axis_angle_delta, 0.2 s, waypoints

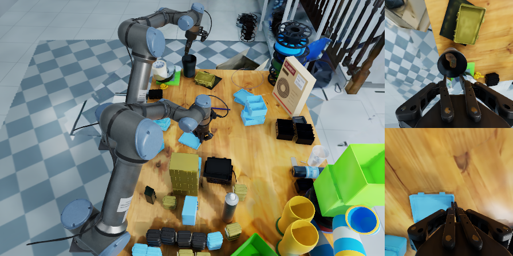R 481 231 18, 0 1 -100, 88 -48 0, 2. L 397 841 181, -22 4 -98, -20 -98 0, 36. Camera 426 -635 1159, 0 64 -77, 100 0 0

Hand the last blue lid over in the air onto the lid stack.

right position: 0.0 0.0 0.7; rotation: -0.85 0.47 -0.23 0.1; gripper: 0.0
left position: 0.0 0.0 0.0; rotation: 0.11 -0.68 0.72 0.8; gripper: 3.6
